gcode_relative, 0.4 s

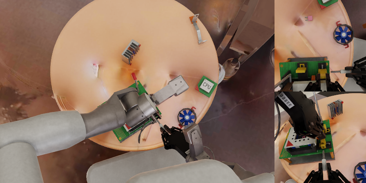R 232 -103 85, 80 36 -48, 27 -93 -26, 9. L 302 -87 123, 8 -27 -96, -96 -26 0, 11. Camera 113 32 1304, 22 -7 -97, -30 -95 0

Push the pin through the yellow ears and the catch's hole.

T1 G91 G1 X7.5 Y2.3 Z0.2 A0.1 B-0.1 C-0.1 S0.0
T2 G91 G1 X0.3 Y-0.8 Z1.2 A0.0 B0.0 C0.0 S0.0
